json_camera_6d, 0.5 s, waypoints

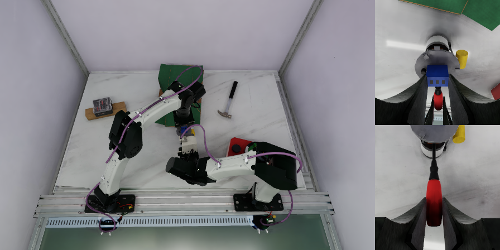R 3 132 955, -12 -46 88, 98 -17 5, 23. L -18 9 984, -5 32 95, 99 -14 10, 30. Camera 960, 0 -51 -86
{"right": {"position": [0.003, 0.132, 0.955], "rotation": [-0.125, -0.872, -0.474, 0.985, -0.167, 0.047], "gripper": 0.023}, "left": {"position": [-0.018, 0.009, 0.984], "rotation": [-0.166, -0.936, 0.311, 0.985, -0.143, 0.096], "gripper": 0.030}}

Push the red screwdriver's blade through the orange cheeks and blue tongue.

{"right": {"position": [-0.002, 0.116, 0.962], "rotation": [-0.102, -0.867, -0.488, 0.986, -0.154, 0.067], "gripper": 0.000}, "left": {"position": [-0.016, 0.027, 0.998], "rotation": [-0.160, -0.921, 0.355, 0.984, -0.120, 0.131], "gripper": 0.000}}
